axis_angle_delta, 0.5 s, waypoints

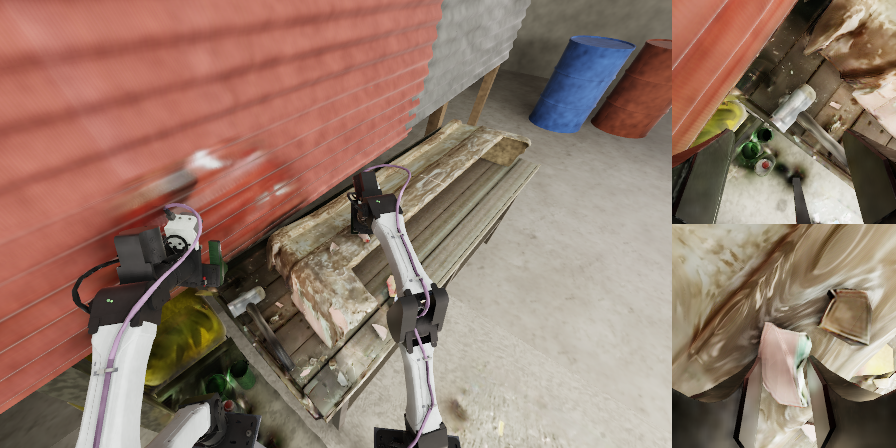R 512 -94 237, 64 4 -77, 7 -100 1, 36. L 278 291 323, 85 -1 -53, -2 -100 0, 87. Camera -86 -47 869, 70 5 -71, 8 -100 1

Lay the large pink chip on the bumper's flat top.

right position: -0.3 -0.1 0.2; rotation: -0.24 0.97 0.01 0.5; gripper: 4.9
left position: 0.0 0.0 0.0; gripper: 8.7
